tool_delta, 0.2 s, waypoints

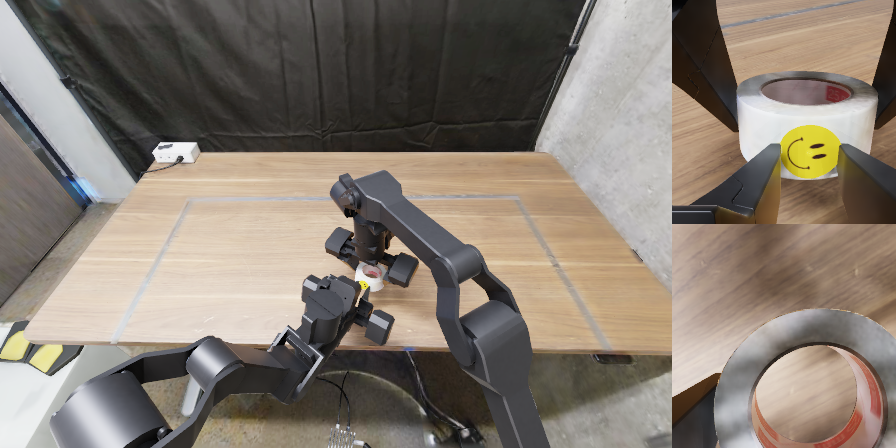R 66 556 380, 8 100 4, 85 -4 -53, 61. L 44 552 342, 50 30 82, 85 0 -52, 21. Camera 641, -1 72 69, 100 2 0

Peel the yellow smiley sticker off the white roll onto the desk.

R497500500500498499489 L499500491500500500495
